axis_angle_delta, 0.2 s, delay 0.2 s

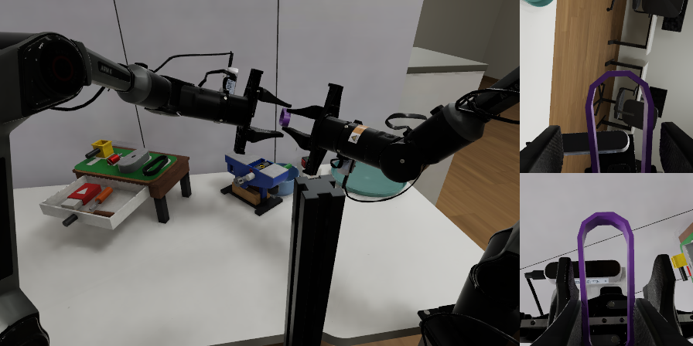R 320 -95 287, 83 56 -1, -19 28 -94, 27. L 354 -80 280, 8 -96 -28, 17 -27 95, 53. Camera -224 70 498, 85 -16 -50, -18 -98 0

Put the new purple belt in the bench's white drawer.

right position: 0.0 0.0 0.0; gripper: 0.0
left position: 0.5 0.0 0.3; rotation: -0.10 -0.55 0.83 1.1; gripper: 5.4
